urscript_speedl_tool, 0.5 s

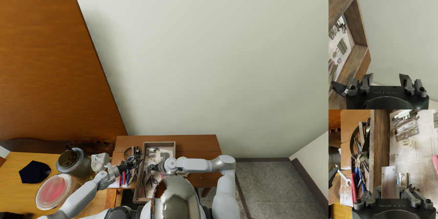R -139 1092 411, -57 79 22, 81 59 -2, 31. L -188 970 453, 79 16 59, 0 -97 26, 57. Camera 1208, -1 71 70, 100 2 0

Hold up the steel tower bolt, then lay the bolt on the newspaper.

speedl(in_tool([0.078, -0.031, -0.034, 0.60, 0.03, 0.34]), a=5) # right
rq_move(255) # right
speedl(in_tool([0.000, 0.000, 0.000, 0.00, 0.00, 0.00]), a=5) # left
rq_move(119) # left
